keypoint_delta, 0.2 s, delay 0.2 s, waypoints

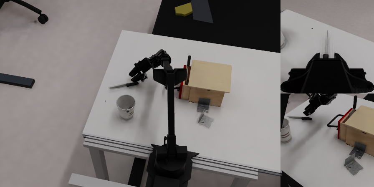R -38 1071 924, -76 60 -24, -30 0 95, 28. Camera 1118, -1 79 62, 100 1 0

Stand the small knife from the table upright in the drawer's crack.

R508504503494492495491491503
